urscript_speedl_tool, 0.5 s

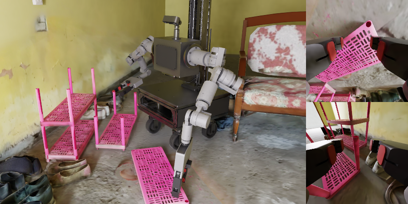R -350 792 2404, -68 28 -67, -68 7 73, 106. L 144 950 1235, -7 99 10, -41 6 -91, 106. Camera 1042, 0 34 94, 100 0 0

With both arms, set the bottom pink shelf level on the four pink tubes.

speedl(in_tool([0.000, 0.000, 0.000, 0.00, 0.00, 0.00]), a=5) # right
rq_move(1) # right
speedl(in_tool([0.120, 0.053, -0.017, -0.07, 0.18, 0.30]), a=5) # left
rq_move(0) # left
